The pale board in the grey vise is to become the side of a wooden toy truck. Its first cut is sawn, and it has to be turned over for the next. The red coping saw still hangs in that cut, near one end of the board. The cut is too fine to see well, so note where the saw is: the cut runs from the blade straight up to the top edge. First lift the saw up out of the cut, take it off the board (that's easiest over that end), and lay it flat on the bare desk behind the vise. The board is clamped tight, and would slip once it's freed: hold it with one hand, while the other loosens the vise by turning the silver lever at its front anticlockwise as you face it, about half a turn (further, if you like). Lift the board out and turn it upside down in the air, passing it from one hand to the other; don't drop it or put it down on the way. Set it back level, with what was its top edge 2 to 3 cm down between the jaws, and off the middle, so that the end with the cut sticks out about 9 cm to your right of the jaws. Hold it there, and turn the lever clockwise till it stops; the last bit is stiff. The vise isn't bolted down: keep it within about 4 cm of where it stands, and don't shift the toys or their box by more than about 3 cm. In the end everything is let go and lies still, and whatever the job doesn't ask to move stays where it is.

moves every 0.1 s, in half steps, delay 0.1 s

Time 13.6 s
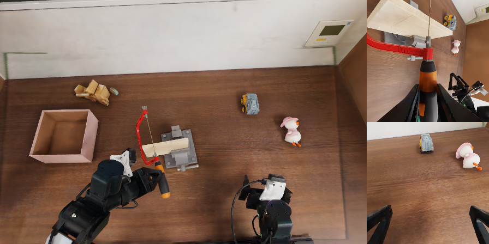C564 R562689289511548587599502486100 L479668287560563549566426513024

L426508495513532527490
L431498497520542528490
L443496503523550525490
L451504512522554526490
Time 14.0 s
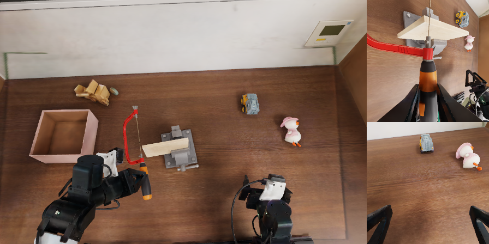C564 R562689289511548587599502486100 L466670287554570546577437506024

L461510525522554526490
L467512533522554526490
L475516547522552526490
L479520556519548526490
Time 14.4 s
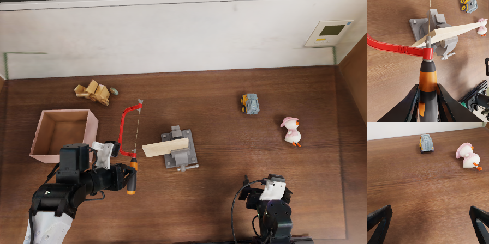C564 R562689289511548587599502486100 L457673293551576540586453479024

L485524566516544525490
L486526575514540526490
L490520559512530519490
L493522559512528519490
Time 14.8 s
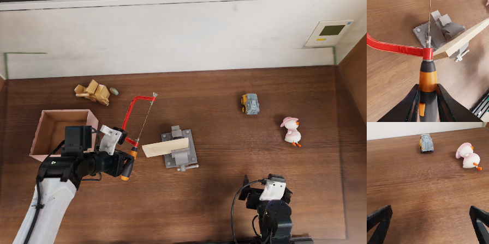C564 R562689289511548587599502486100 L455676303548580535585467460024

L497524566510530520490
L499522558508524516490
L502526558506526517490
L502528563507528519490
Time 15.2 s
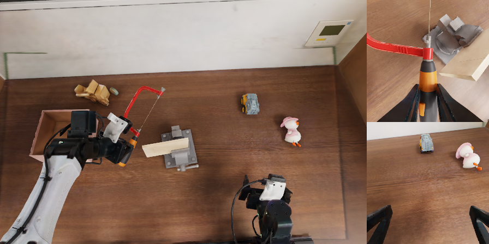C564 R562689289511548587599502486100 L453679315542584535582481446024

L502524556505526516490
L501530557506526517490
L501530564507528519490
L504528554505524516490
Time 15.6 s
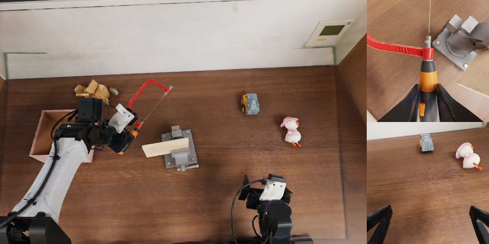C564 R562689289511548587599502486100 L452682324537586535576493436024

L503534557504526517490
L503534564505528518490
L505532552503524515490
L512544545502526518490
